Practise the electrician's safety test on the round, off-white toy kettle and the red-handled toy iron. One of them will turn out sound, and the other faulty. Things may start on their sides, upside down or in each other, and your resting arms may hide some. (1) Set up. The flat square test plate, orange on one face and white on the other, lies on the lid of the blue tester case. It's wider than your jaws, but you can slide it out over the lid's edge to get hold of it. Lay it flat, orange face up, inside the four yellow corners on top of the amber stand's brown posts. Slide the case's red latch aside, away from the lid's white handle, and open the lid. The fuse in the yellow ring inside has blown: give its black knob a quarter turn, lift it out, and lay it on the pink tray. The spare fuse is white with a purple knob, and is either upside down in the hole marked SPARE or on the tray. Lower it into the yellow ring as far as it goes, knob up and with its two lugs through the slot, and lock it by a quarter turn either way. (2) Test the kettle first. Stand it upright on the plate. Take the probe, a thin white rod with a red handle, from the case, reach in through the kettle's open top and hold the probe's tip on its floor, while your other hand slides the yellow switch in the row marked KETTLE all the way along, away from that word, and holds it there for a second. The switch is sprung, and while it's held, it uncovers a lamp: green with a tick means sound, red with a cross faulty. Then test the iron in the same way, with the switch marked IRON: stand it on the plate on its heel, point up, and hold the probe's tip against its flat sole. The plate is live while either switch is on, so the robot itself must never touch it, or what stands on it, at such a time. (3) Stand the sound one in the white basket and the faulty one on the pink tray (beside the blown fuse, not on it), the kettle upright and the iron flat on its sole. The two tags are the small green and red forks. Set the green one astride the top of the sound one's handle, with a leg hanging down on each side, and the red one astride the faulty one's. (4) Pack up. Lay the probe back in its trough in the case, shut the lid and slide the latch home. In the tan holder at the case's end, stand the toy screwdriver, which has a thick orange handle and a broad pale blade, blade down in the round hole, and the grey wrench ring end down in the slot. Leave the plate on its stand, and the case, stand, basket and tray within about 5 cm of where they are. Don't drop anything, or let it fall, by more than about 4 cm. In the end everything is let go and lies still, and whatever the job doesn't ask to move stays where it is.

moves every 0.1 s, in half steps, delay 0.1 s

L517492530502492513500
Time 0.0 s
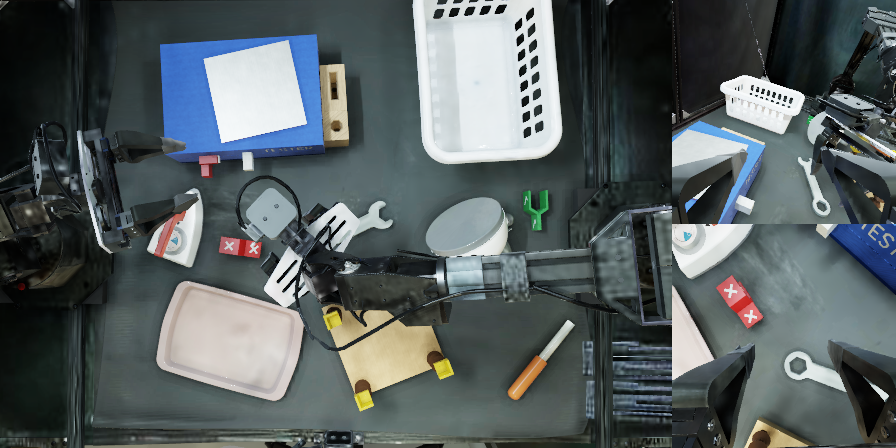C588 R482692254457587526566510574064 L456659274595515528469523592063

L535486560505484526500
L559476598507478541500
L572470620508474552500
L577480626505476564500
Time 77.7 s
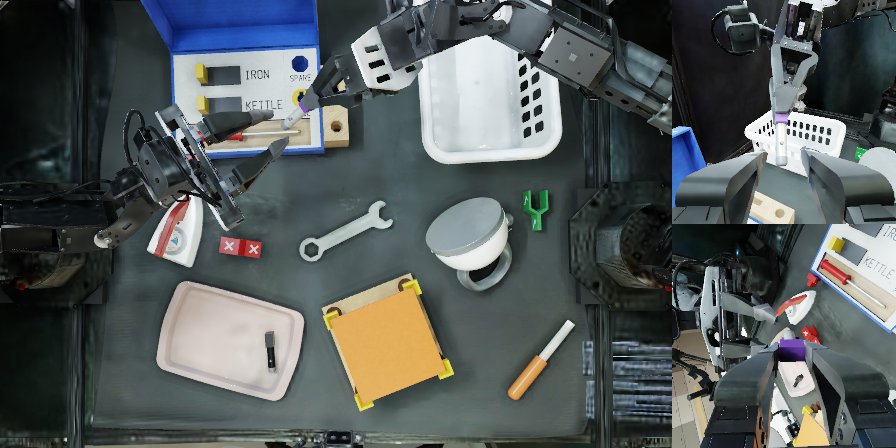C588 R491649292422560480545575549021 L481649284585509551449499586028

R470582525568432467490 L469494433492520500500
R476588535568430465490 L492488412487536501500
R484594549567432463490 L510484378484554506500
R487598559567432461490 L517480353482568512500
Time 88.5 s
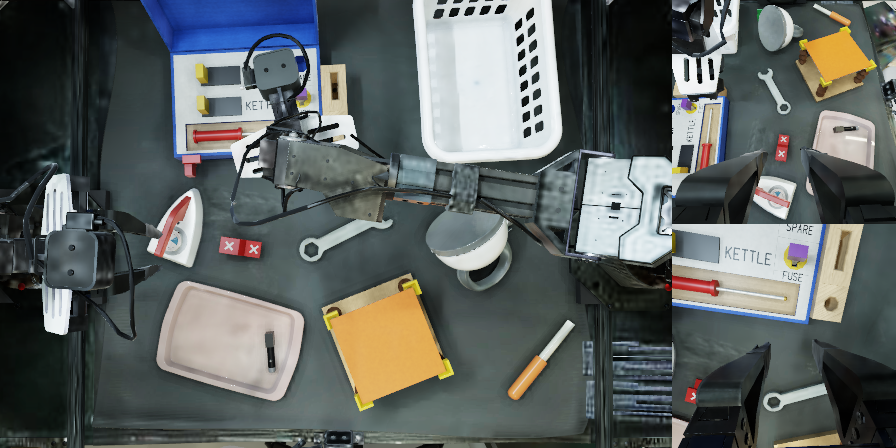C588 R489679280494595530596497529036 L451646249563577501500498600028

R562466368513456499500
R572474371513454499500
R584482378513452499500
R595494386513452498500
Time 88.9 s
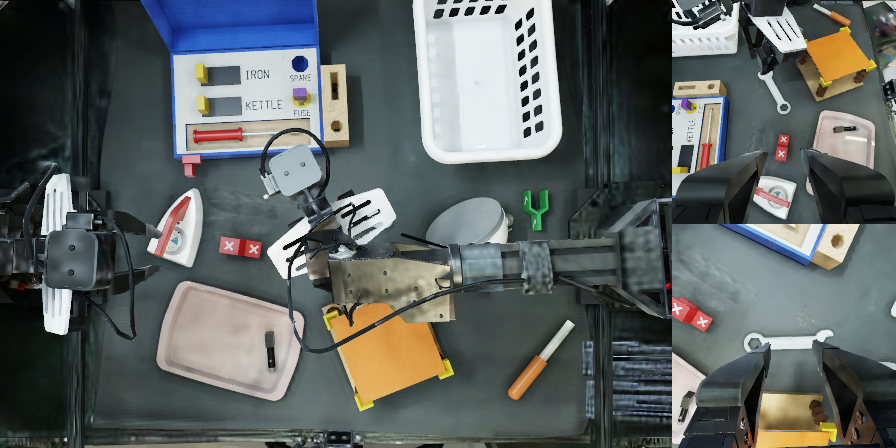C588 R499675259486593534586494550036 L451646249563577501500498600028

R608504400513450499500
R614512406513448499500
R622522422513446499500
R627532432515444500500
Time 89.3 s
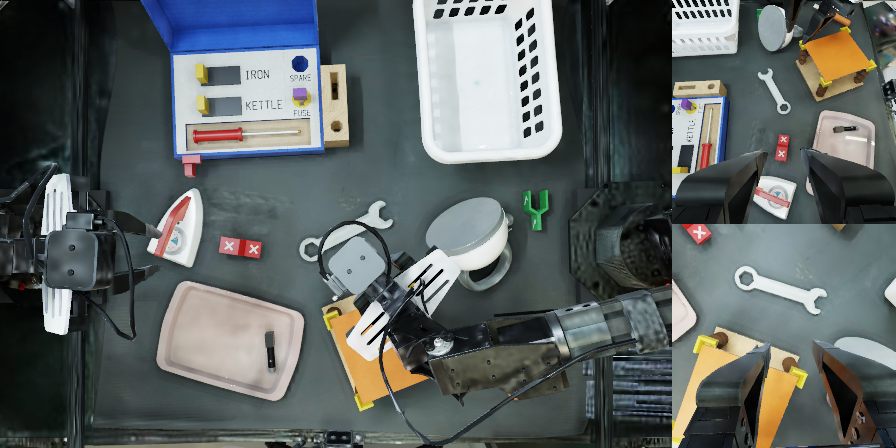C588 R520675238474590534564490576036 L451646249563577501500498600028

R633546448515442500500
R636556462515440500500
R635570480513438499500
R633582492513438499500
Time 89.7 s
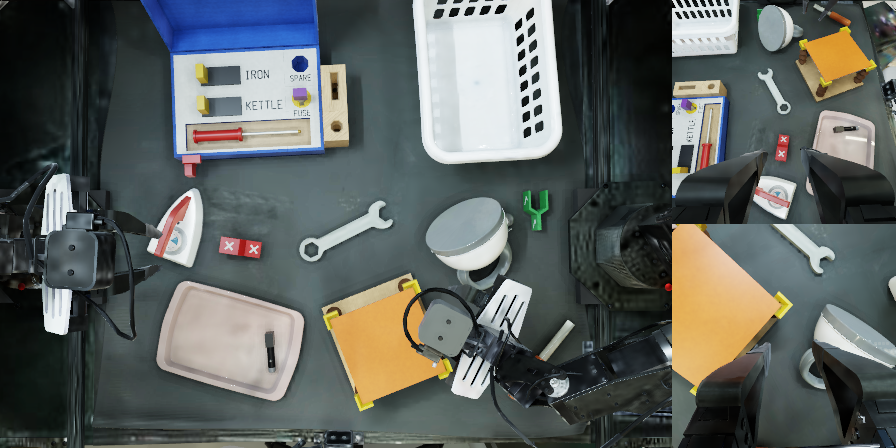C588 R544682230460587528533485593036 L451646249563577501500498600028

R614590508513442499500
R599594516513446498500
R564586522511462497500
R536574521507476496500
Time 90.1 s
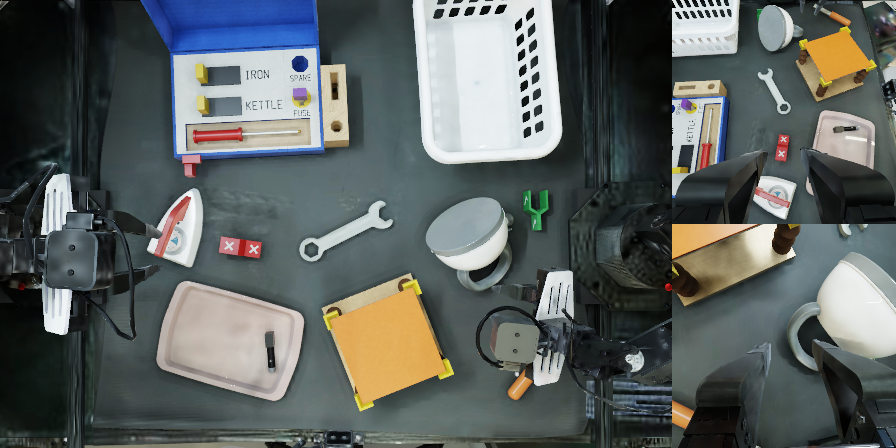C588 R561695231451585518502480598036 L451646249563577501500498600028

R517548515505488495500
R509528513505496495500
R507518512505500495500
R507518512506502493500
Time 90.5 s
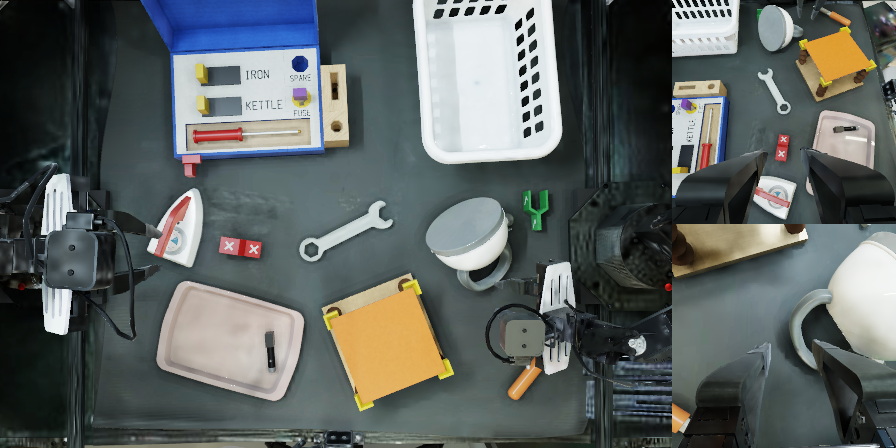C588 R562699232450585515496480598036 L451646249563577501500498600028

R507516512506502493500
R507516512505502495500
R506512508505500495500
R505508505
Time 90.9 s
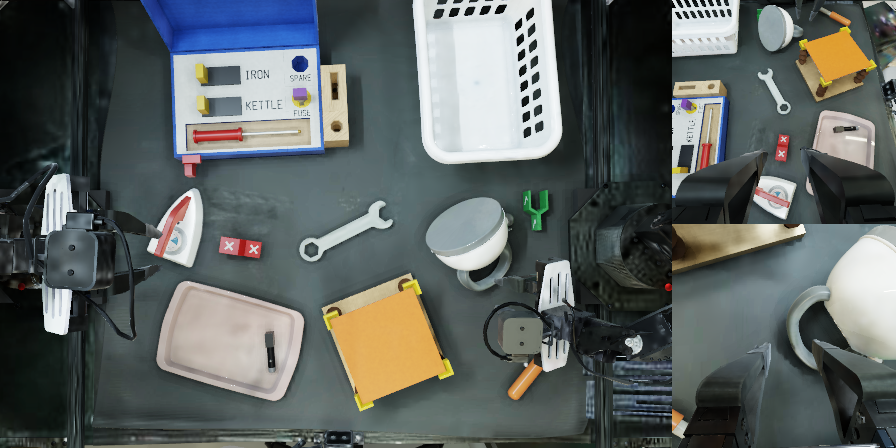C588 R562700233451586517496479598036 L451646249563577501500498600028

R503504503
hold
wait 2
R496512501497500503500
R491522502494498507500
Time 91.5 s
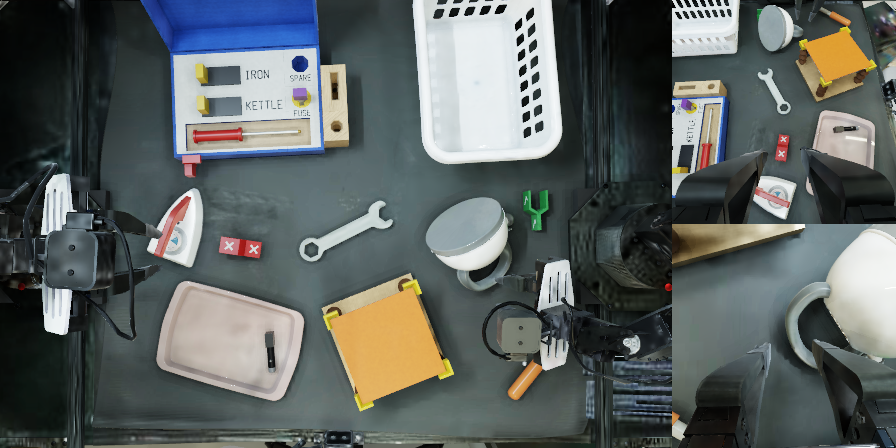C588 R563702233452586517496478597036 L451646249563577501500498600028

R483530501495498505500
R480532503
R482530503
R484526504
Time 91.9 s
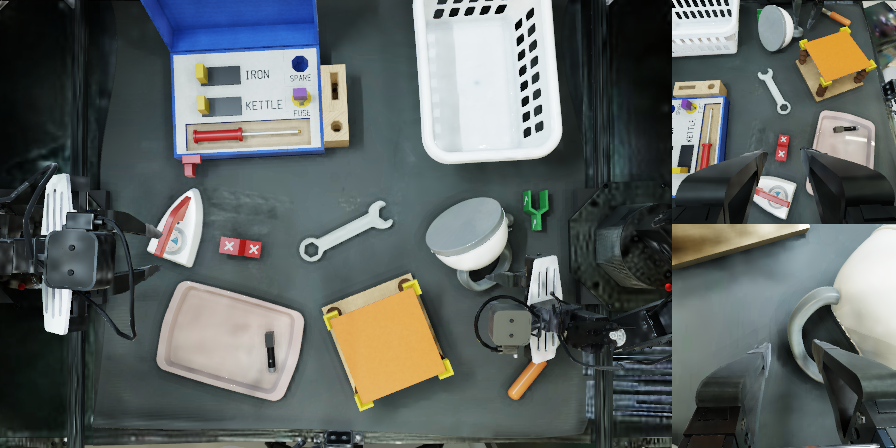C588 R560707234450585516496480598036 L451646249563577501500498600028

R491514502
R496504501
hold
hold
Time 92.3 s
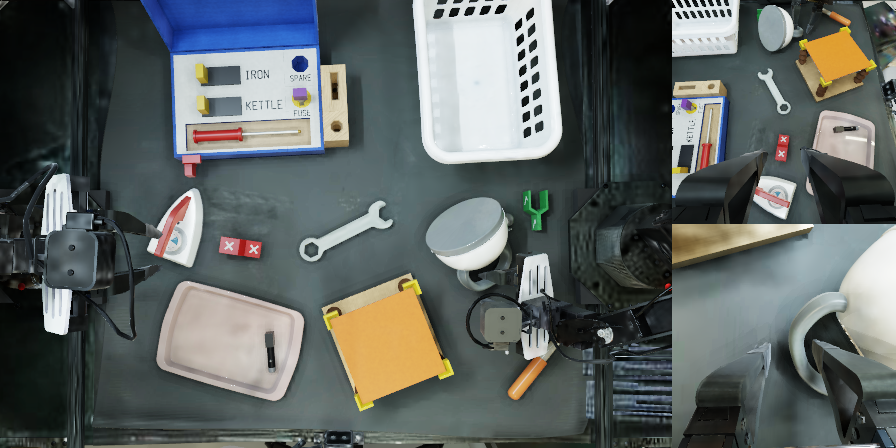C588 R559709234450585515495480598036 L451646249563577501500498600028

hold
R498500499499500502464
R498500499499502502464
R501500498500500500479
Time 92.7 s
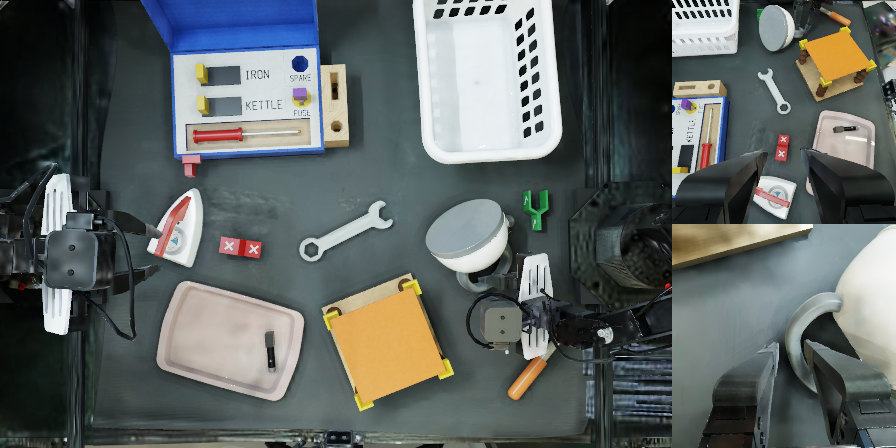C588 R558709235449585515496480598015 L451646249563577501500498600028

R501500496500500500486
R501500498500500500486
R501500498500500500486
R502470499
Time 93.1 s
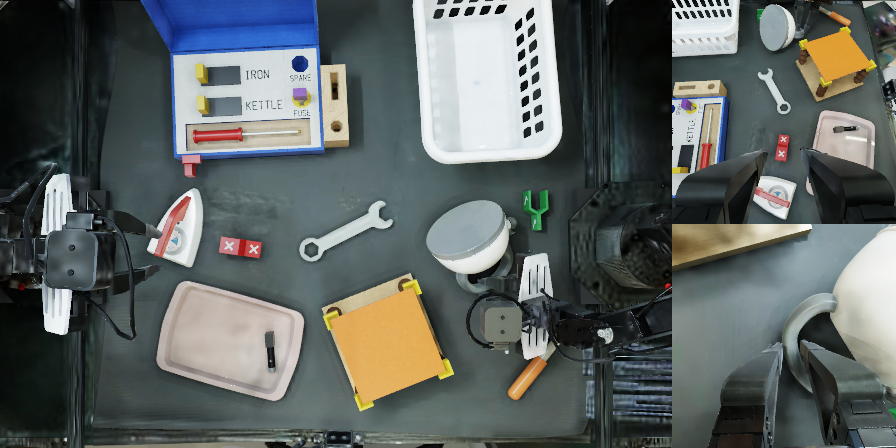C588 R558709235449585515496480598015 L451646249563577501500498600028

R501440498
R489406480481514509490
R481388463460528518490
R472380446436540521490
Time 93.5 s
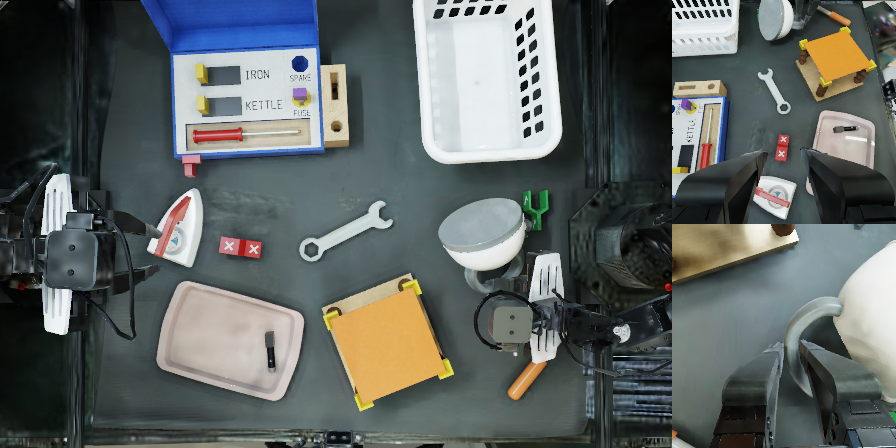C588 R558697233448585512505489599014 L451646249563577501500498600028

R467378434420546525490
R461378433412548525490
R457378434408546524490
R449376438404544523490
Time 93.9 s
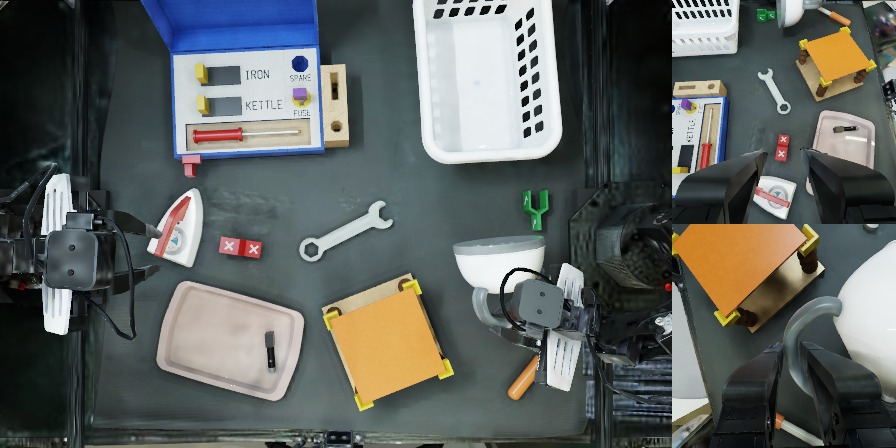C588 R555681223440579490529533590014 L451646249563577501500498600028

R446372441404540523490
R438368449402538522490
R433366456402536522490
R422368474402536524490
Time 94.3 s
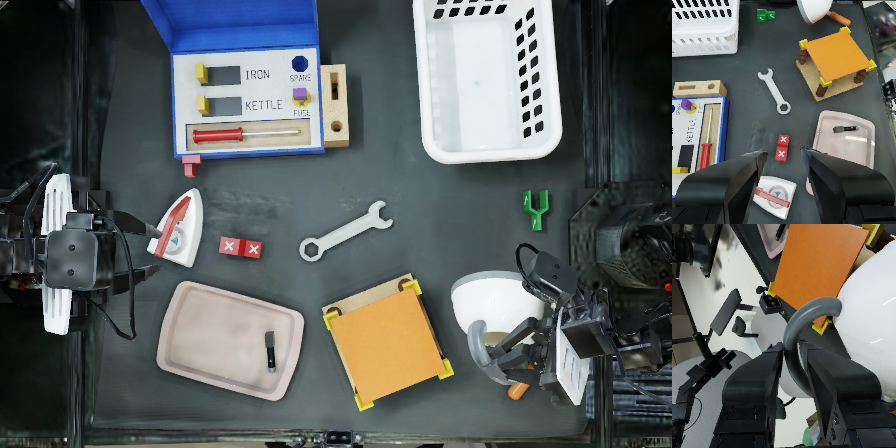C588 R545659212425556465544582536014 L451646249563577501500498600028

R417372485403534526490
R409396507411532527490
R405414521417532528490
R412454533434528527490
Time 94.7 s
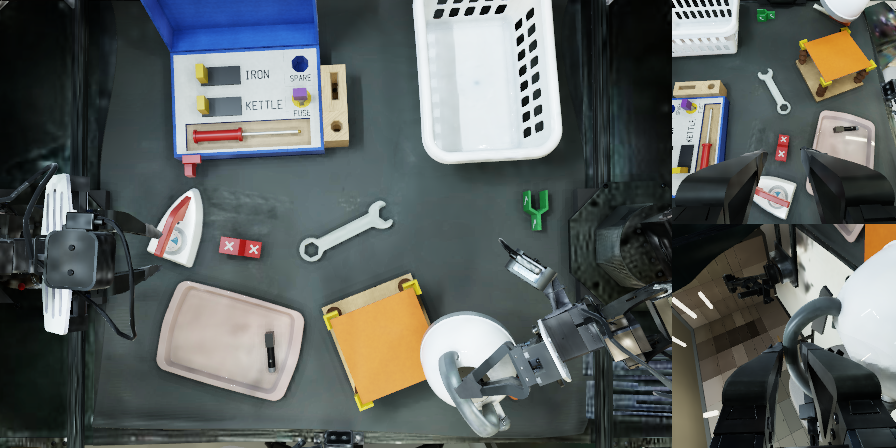C588 R531643211411523460535591476014 L451646249563577501500498600028

R420486542448528523490
R434532542464524517490
R445556540473520515490
R465566529485514510490
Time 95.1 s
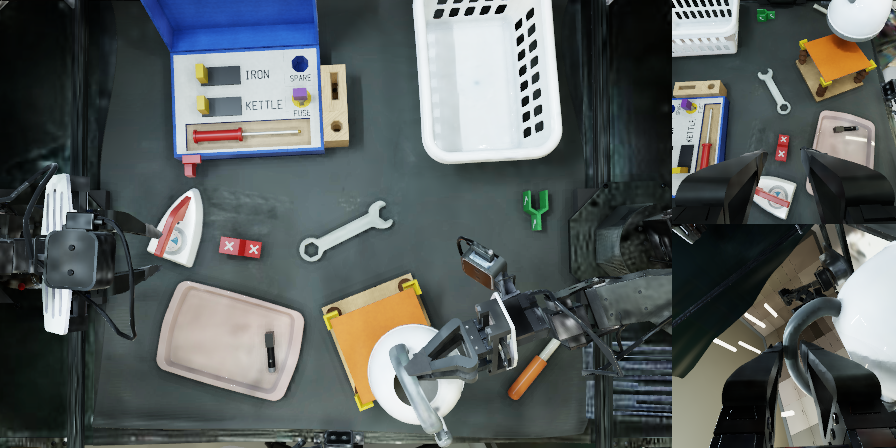C588 R518648217405505469522582448014 L451646249563577501500498600028

R479566521493510509490
R493538510498504506490
R498510506
R499492504
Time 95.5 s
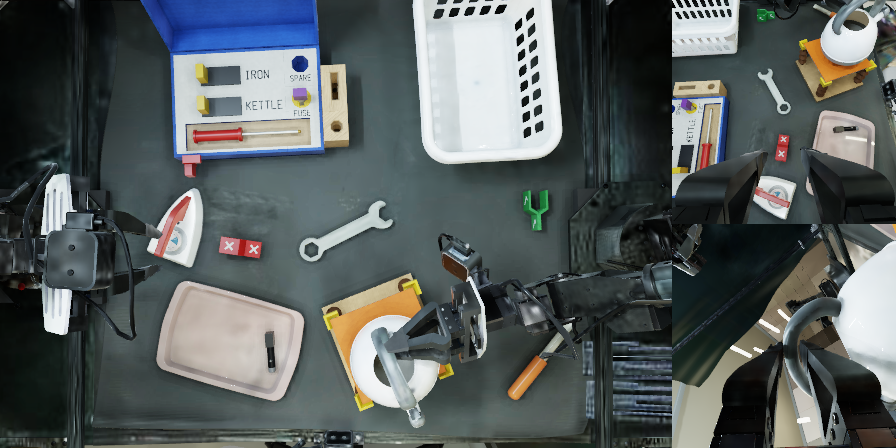C588 R516658219404503473519581444014 L451646249563577501500498600028

R499492504
R499490504
R499492504
R499494502
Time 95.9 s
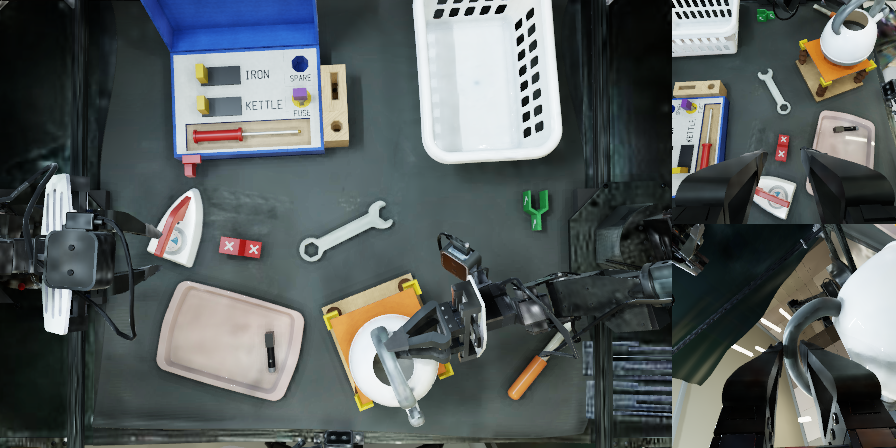C588 R515657219404502473518581444014 L451646249563577501500498600028

R500496500
hold
R500496500
hold
R500496500
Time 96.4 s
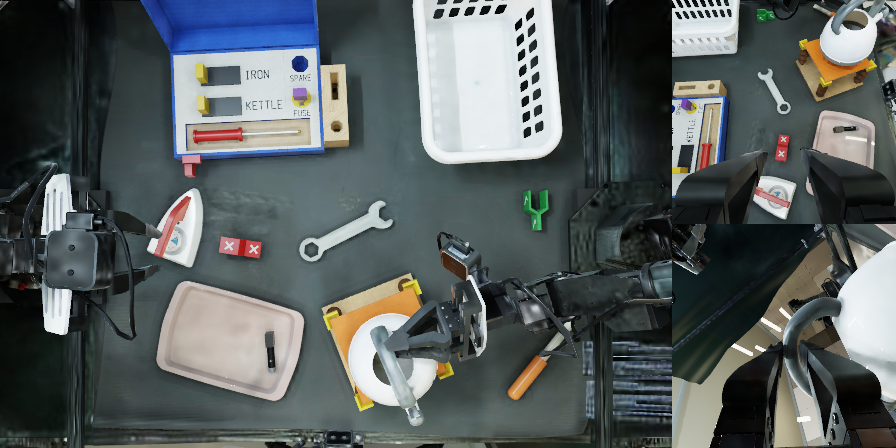C588 R515657219404502473517581444014 L451646249563577501500498600028

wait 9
R507512506509516507490
R515524513517532513490
R515528504512524508490
R511518497504510501490
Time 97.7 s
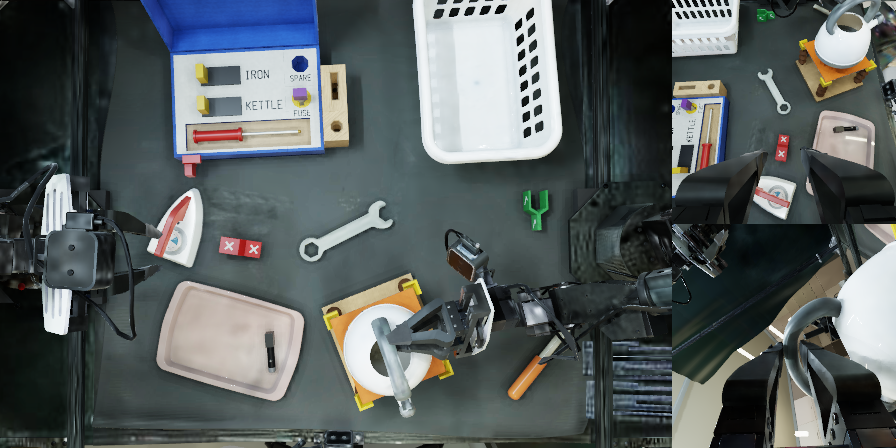C588 R517658220401496485505586449014 L451646249563577501500498600028

R503524505
R501536502
R502540499
R503536497
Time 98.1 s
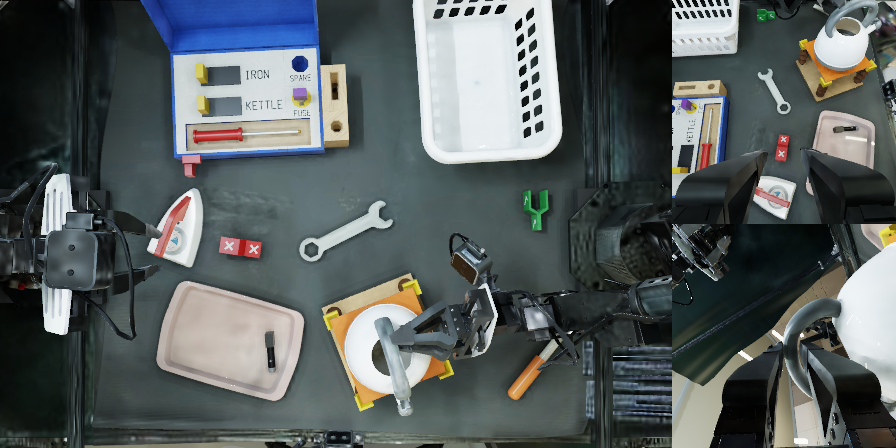C588 R517661221401496487504586449014 L451646249563577501500498600028

R502524499
R503518497
R502512499
R502510499
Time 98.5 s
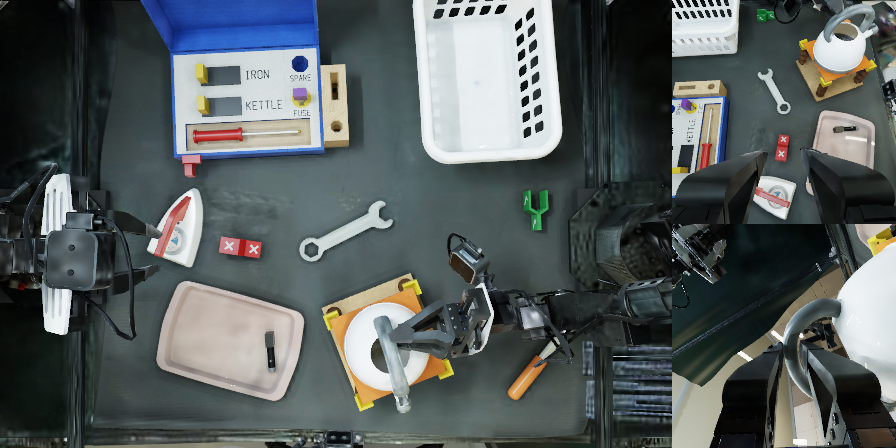C588 R517663221401496487503586449014 L451646249563577501500498600028

R502510499
R504510499
R502510499
R502510501
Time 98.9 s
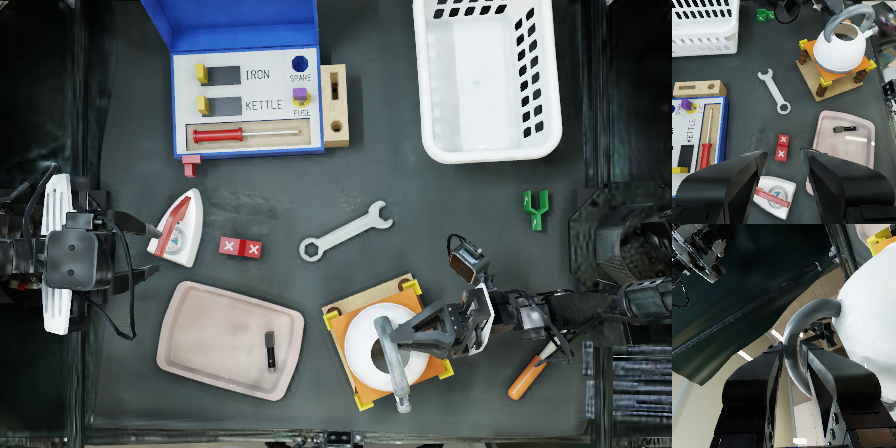C588 R517663221401496487503586449014 L451646249563577501500498600028

R502508501
R502508499
R502508499
R501506498
R500506500
hold
R500504500
R499506502
R501504498
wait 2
R500502500500500500522
R501504498501500498522
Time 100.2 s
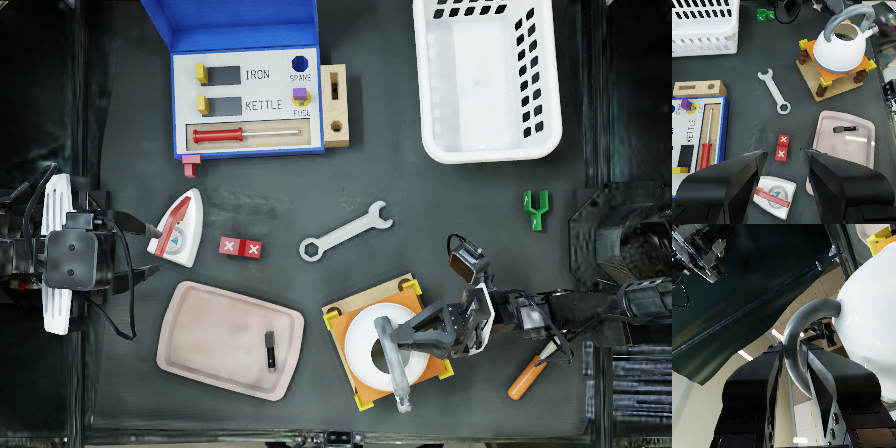C588 R517664221401497486504586449017 L451646249563577501500498600028

R501500498502500501517
R499486498
R499488498
R499488498
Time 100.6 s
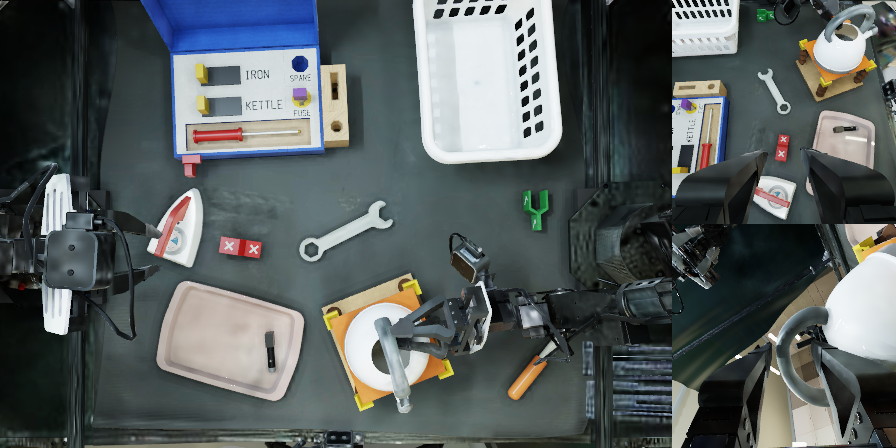C588 R517666221401499487506586449034 L451646249563577501500498600028

R499490498
R529494502 L497524526500500506500
R560496507 L493548552498498514500
R575498513 L487576588497492526500
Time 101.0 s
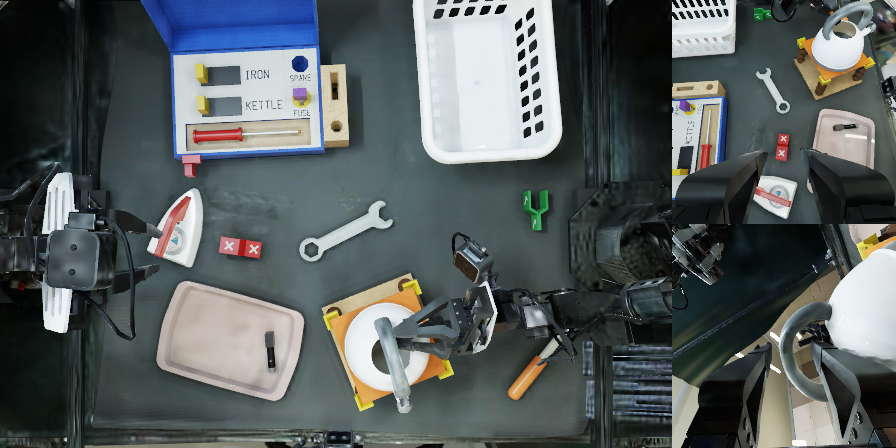C588 R522665221401497487504586449034 L450649252561579501501497600028

R572496518502500499500 L483598603496492536500
R550480537512502495500 L481604609495492540500
R532466549519500493500 L480608609495492540500
R521450566531504492500 L481610605493494538500
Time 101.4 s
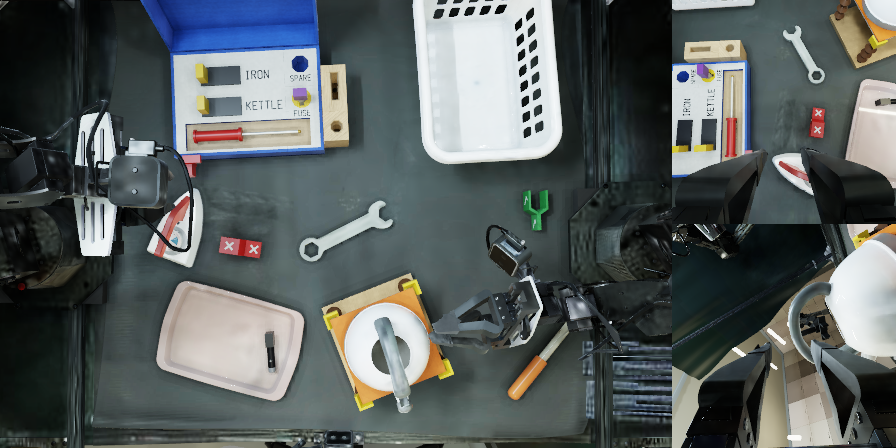C588 R531660225401498485505589454034 L448666272542591503498497600028

R516442582541506493500 L482612601493494538500
R527444587553510490500 L486610592497494532500
R533442595561516490500 L490606585498496529500
R534454576552514492500 L500586560499498516500
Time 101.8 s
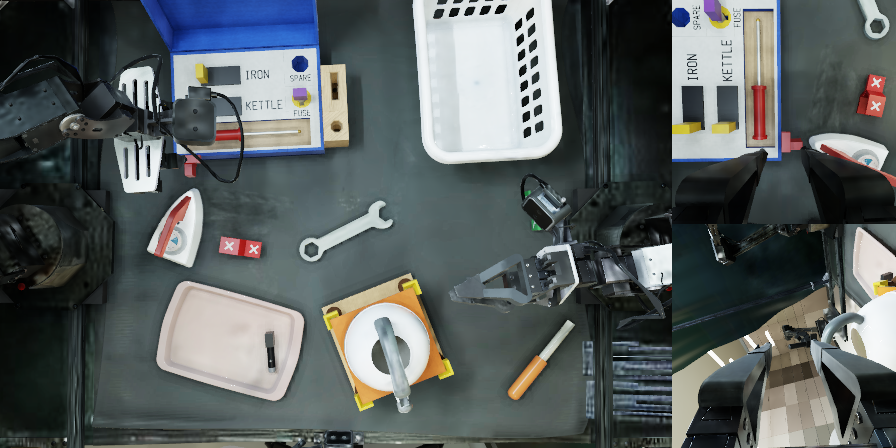C588 R536651238401505490507597478034 L445684287523597501495500600028

R530466563540514493500 L504568538502498509500
R515482535522508496500 L506536516
R502490515509504498500 L499514504
R496492505 L494504498
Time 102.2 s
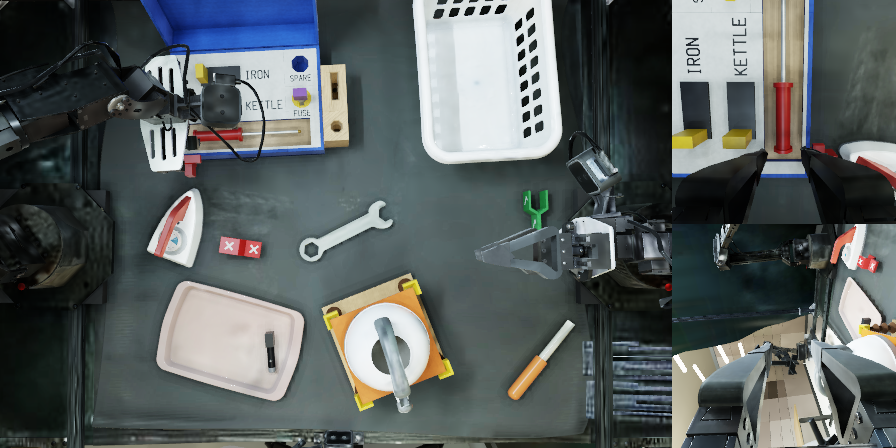C588 R541646248400509498509600499034 L446695294517599502495499600028

R495494505 L493502496
R495496505 L493502496
R493494504 L495502496
R495500505 L497500497
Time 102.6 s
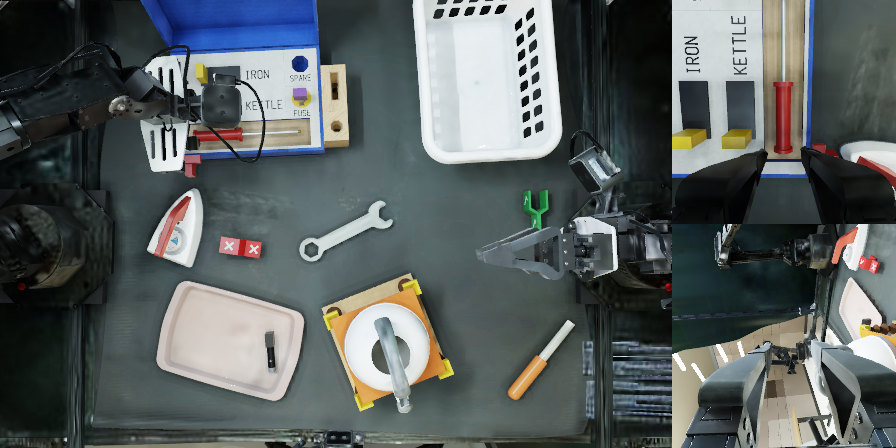C588 R541645248400509498509600500034 L446696294517599502495499600028

R495500503
hold
hold
hold
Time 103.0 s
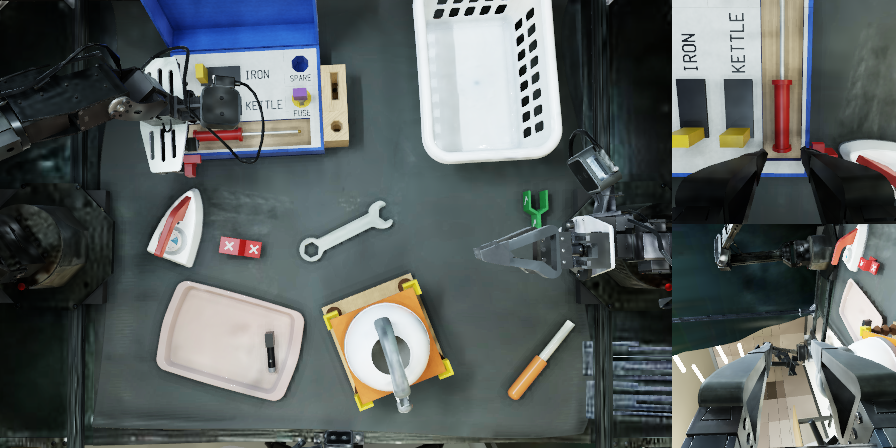C588 R540645248400509498509600500034 L446696293517599502495499600028

hold
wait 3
L503512503
L507522506
L507534504
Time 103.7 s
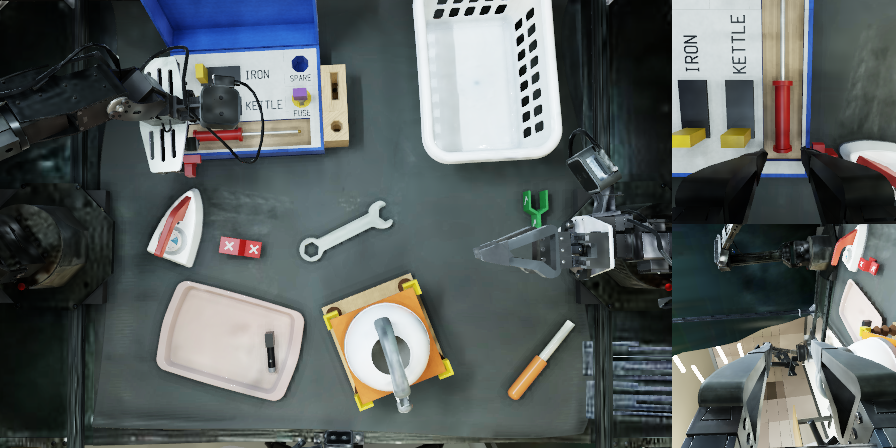C588 R540645248400509498509600500034 L446697294517598502494498600028

L506540502
L506538502
L504532499
L502522499
